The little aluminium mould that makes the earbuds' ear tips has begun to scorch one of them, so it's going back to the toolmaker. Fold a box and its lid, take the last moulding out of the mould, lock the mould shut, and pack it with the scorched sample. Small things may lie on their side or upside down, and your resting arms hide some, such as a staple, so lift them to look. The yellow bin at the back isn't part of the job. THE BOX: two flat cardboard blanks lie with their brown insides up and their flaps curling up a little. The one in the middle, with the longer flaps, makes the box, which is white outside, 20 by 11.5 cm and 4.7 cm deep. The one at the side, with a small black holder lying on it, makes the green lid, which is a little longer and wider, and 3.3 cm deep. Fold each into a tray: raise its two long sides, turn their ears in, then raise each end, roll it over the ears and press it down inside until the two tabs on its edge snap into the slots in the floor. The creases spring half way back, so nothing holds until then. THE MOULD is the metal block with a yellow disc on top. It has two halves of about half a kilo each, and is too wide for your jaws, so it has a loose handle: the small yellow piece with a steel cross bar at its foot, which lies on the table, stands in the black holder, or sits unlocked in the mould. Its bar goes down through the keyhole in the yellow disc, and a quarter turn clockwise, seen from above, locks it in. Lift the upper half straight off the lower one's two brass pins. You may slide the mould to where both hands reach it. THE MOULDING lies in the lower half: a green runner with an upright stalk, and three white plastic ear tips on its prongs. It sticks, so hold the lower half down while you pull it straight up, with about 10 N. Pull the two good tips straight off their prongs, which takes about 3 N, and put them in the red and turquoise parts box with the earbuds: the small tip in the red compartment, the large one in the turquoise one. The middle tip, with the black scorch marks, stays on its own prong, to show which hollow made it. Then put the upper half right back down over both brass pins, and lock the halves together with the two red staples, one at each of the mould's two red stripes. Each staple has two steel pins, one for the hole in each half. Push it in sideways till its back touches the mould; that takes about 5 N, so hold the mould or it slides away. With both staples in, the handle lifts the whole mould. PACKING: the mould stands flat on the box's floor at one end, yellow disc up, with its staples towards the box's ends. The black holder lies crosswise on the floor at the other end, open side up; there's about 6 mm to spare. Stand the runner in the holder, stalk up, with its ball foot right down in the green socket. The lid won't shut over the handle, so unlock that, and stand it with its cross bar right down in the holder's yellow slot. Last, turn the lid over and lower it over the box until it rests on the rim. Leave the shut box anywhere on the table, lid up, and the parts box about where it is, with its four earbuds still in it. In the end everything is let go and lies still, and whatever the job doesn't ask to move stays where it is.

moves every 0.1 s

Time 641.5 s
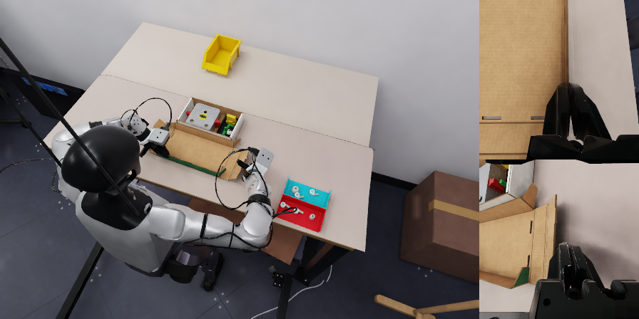C560 R502729376483572567582548470000e506676304 L436729386554581478465498406003e375681370

R506511502501504503500e497516500 L499501502
R509497500 L499501502
R509493503502501498500 L499501501
R507494502
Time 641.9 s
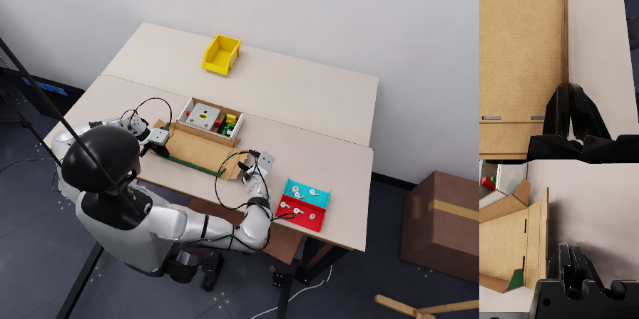C560 R503731376483572567581550468000e505680305 L436729386554581478465498406003e375681370

R506495502
R504495502 L499501502
R503497502 L499501502
R502498501 L499501502
